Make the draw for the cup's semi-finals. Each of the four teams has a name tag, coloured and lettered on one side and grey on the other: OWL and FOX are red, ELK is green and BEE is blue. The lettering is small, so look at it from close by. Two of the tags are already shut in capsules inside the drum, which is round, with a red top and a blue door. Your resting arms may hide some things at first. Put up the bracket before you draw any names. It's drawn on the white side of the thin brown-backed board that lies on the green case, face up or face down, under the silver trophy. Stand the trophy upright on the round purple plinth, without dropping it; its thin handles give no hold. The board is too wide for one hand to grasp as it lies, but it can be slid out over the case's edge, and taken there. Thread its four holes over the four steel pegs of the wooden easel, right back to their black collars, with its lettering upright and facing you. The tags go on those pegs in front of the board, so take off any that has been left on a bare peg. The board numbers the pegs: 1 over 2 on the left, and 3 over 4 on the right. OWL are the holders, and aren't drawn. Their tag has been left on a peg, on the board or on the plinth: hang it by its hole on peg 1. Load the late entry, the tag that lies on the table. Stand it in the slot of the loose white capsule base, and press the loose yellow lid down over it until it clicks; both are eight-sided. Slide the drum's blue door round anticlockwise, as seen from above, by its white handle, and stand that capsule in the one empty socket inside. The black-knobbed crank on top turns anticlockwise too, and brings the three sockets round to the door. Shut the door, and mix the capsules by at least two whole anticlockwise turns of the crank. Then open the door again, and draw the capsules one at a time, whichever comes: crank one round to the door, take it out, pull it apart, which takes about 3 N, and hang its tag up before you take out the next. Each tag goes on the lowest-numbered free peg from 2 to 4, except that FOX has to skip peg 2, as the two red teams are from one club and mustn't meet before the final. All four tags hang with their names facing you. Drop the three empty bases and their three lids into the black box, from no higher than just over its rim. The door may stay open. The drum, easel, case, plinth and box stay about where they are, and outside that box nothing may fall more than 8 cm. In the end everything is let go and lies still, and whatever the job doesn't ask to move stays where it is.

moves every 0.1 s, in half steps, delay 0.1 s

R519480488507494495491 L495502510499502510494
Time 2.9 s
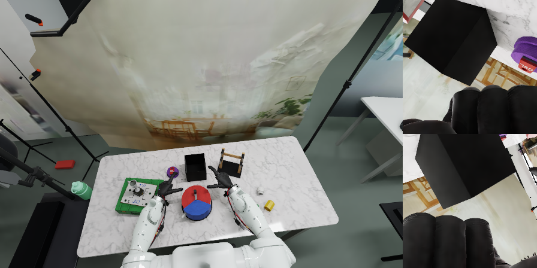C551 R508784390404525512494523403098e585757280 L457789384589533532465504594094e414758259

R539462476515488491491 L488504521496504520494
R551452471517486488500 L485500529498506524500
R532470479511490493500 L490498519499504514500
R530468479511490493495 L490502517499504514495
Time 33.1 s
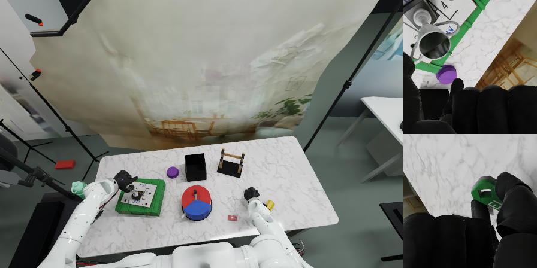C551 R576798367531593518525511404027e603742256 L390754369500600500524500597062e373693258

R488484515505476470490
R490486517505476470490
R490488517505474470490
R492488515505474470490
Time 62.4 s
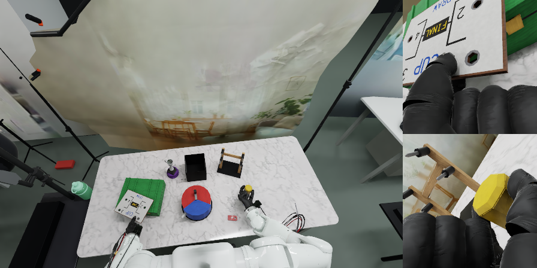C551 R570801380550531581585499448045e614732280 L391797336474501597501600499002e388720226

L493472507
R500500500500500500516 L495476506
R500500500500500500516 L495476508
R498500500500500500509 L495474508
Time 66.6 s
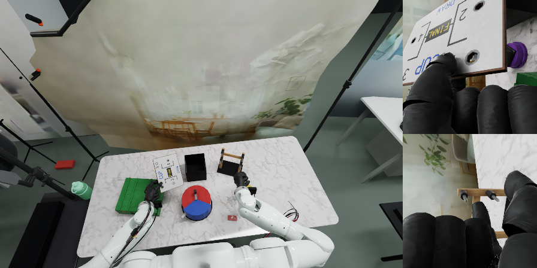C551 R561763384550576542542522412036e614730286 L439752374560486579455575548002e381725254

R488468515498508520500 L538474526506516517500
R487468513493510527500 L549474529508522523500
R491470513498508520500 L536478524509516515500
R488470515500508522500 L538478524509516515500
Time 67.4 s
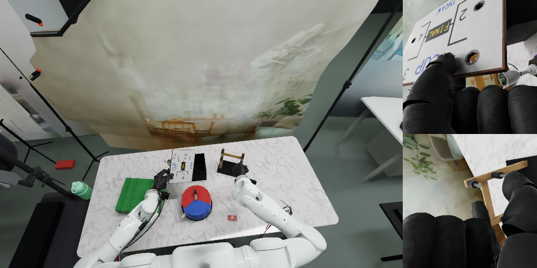C551 R555754388526591532525526407036e610735291 L455744383580497560452557567002e384730267

R486472519494504538500 L562480525513524528500
R488474519494504538500 L562482525513524528500
R492476519492506537500 L562488523511524529500
R494478519490506537500 L560490522509524529500
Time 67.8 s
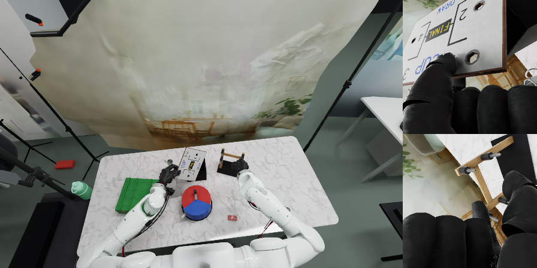C551 R552750390504596527518526405036e608736291 L466741386588508547454543578002e386731275

R494480519490506535500 L560494520509524529500
R496482520490506535500 L560496522509522529500
R496484520486504537500 L560500520507522531500
R500484520486506537500 L560502518505524531500
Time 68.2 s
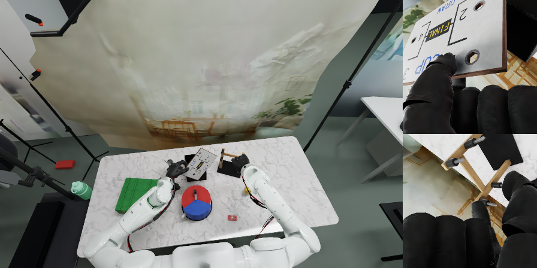C551 R549747393480596518509520403036e605738293 L478741390591525533461529587002e389730286

R504486519484506535500 L558506518505524531500
R502490516482504534500 L558510518505522531500
R504490519483504532500 L558514518503522532500
R504492519483506532500 L559516516501522532500
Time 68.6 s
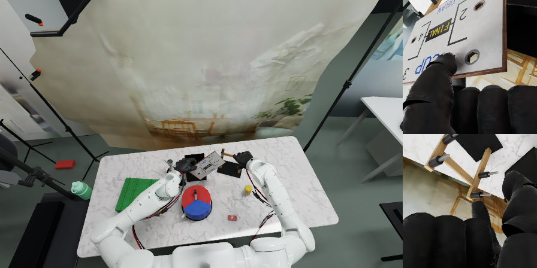C551 R549745396454589506503508400036e602741296 L492744393587547516473518595002e395725300

R502494516483506532500 L555518516501522532500e542474563
R500496516483504532500 L555522516498520534500
R499498514483504530500 L557524514496520534500
R499498514485504529500 L557522514498520534500
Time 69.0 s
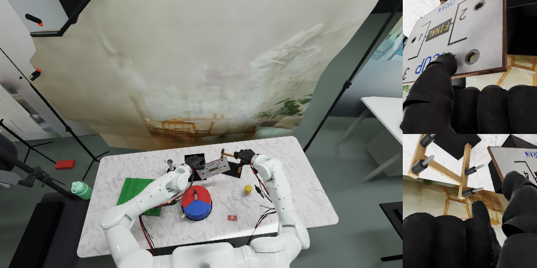C551 R548744398436576496500495400036e598742299 L504749395575566502484515598002e404719313

R493502511487504527500 L555522516498522534500
R491508511488504523500 L553522514499520532500
R493508507493502513500 L531512513500510520500
R492510503497500508500 L527510511498510518500
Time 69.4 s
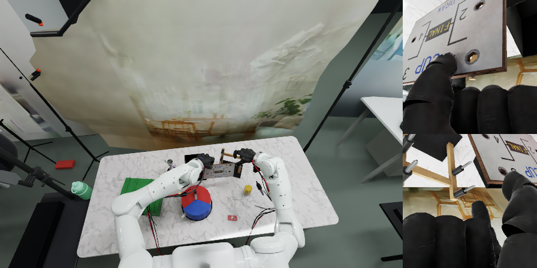C551 R546745399425566492500487401036e595744301 L514753396560579492495514599002e415712323

R486512501 L527514511498510520500
R484516500498500504500 L531510509500510518500
R488516499 L521508508501508514500
R488516499 L507504509501504508500
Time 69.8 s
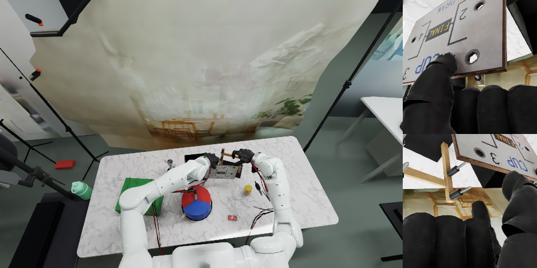C551 R544746400424564491500487401036e594745301 L519755397551585487500515599002e421709327

R488516499 L499500506
R486514499 L495500506
R486514499 L496500504
R486514499 L496500504
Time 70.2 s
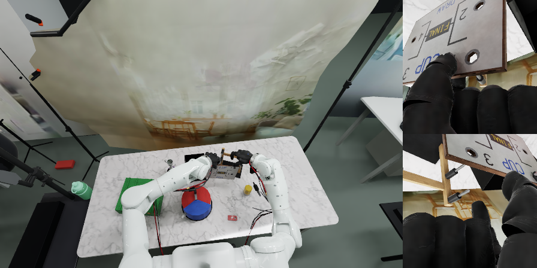C551 R542749400423564491500486401036e593746300 L520755397549586486501515599002e423707328

R488514499 L498498504
R492510499 L498498504
R496506500
hold
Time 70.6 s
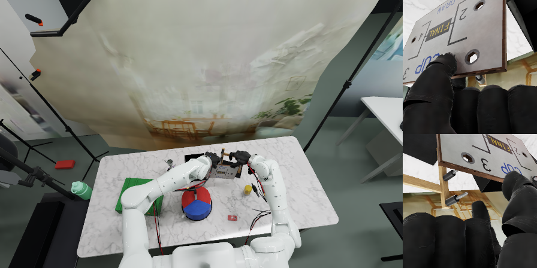C551 R540750399423564491500486401036e592747300 L520755398548586487501515599002e423707328

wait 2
R484512496502502502500
R473518493504502502500
R467522491504500502500
R475516493
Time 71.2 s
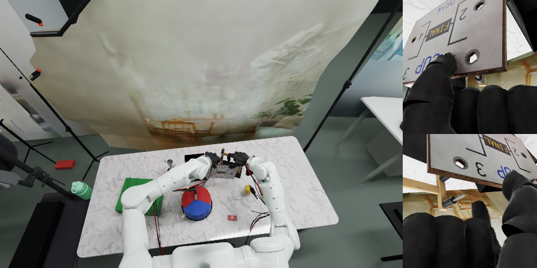C551 R536753399423563494499489401036e591748298 L520755398548587487500515599002e423707328

R481514494502500502500
R484510496
R486512497
R486510499
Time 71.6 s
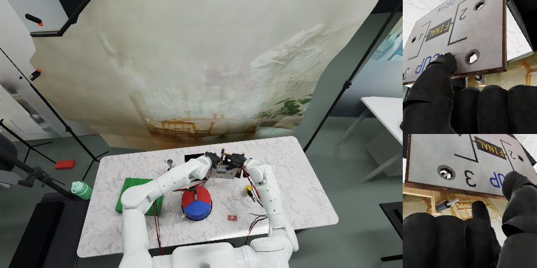C551 R533755398422562494499490401036e589750297 L520755398548587487500515599002e423707328

R488510499
R488510499
R492506499
R496504500500500500465
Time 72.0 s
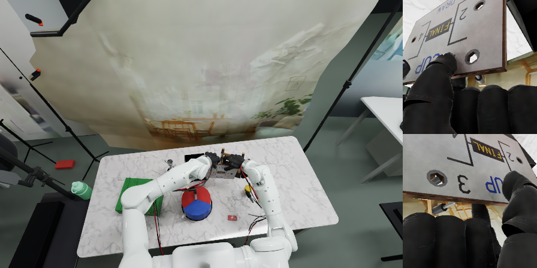C551 R531757398422562494499490401036e588751296 L520755398548587487500515599002e423707328

R500502500500500500465
R500500500500500500494
hold
hold
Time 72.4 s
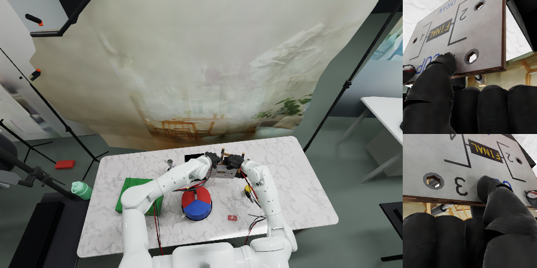C551 R531757398422562494499490401002e588751296 L520755398548586487500515599002e423707328

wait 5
L500500500500500500530
L500500500500500500530
L500500500500500500519
hold
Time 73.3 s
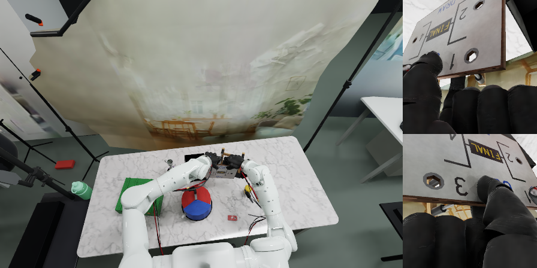C551 R531757398422562494499490401002e588751296 L520755398548587487500515599026e423707328

hold
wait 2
L492486501
L483470504
L477460508
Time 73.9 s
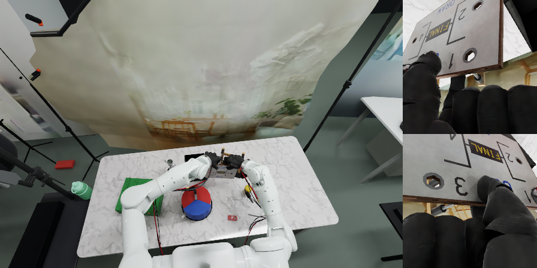C551 R531757398422562494499490401002e588751296 L518753398548587487500515599026e422706327

L479458506
R512508503493508493500 L457474506499492490500
R525514509487516487500 L437490506496484481500
R523508508489514489500 L437506504496484483500
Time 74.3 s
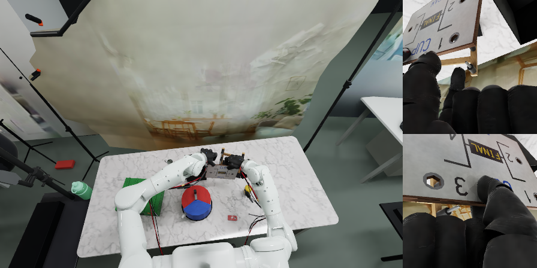C551 R533759399425566496492485401002e588750297 L510747400554583489496516599026e415705325

R521506512489512489500 L442506500496486481500
R524510519483516488500 L436502499496484479500
R520508518485514490500 L439506502496486483500
R522512524492512495500 L472504497499494492500
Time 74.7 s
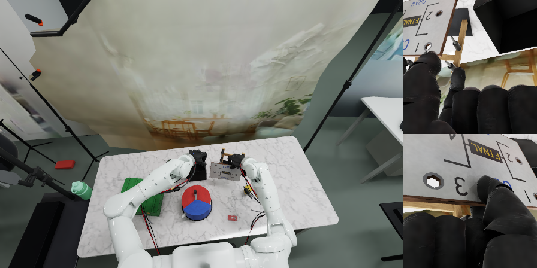C551 R537761401429570496481476405002e588748301 L497748401565576493487519597026e406710319

R523520531496514498500 L496502496
R521522530496514498500 L502500496
R514516524496510498500
R512512519498508500500
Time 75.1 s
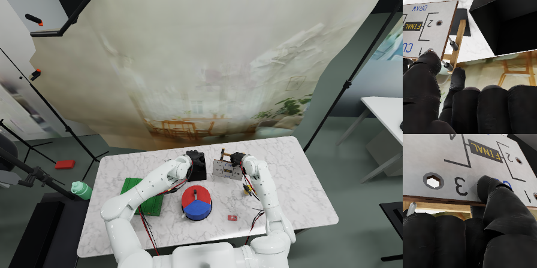C551 R542765407430572500473474407002e587748304 L497748400566575494488519597026e404711317

R507506513
R505504511
R505502513
R505504515500502500500
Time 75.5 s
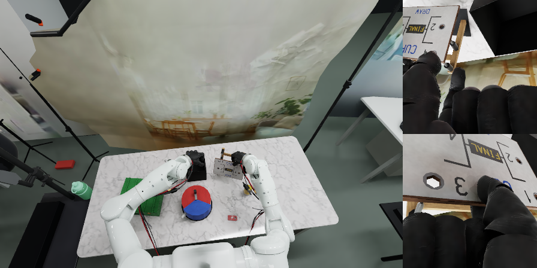C551 R543767409430572502471474408002e587747305 L497748400566575494488519597026e404711317

R505504515
R505504515
R505502513500502500500
R501500506
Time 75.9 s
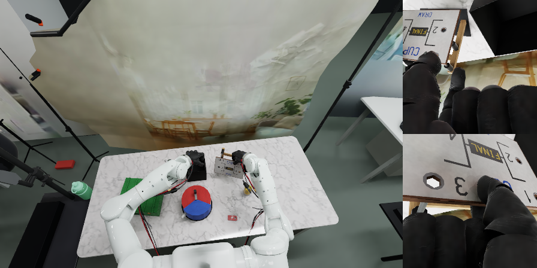C551 R544768412430572502470473409002e586747307 L497748400566575494488519597026e404711317

hold
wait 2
R504504517498502500500
R509508529
R509508531
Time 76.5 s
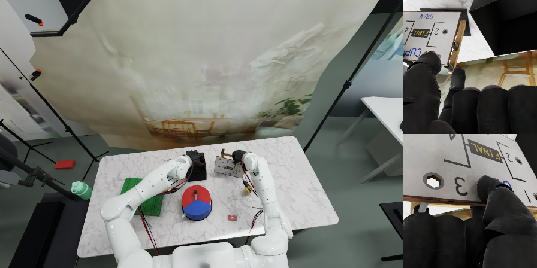C551 R545768414430572503469473409002e585746308 L497748400566575494488519597026e404711317

R507506525
R508506523
R508504523
R508506523
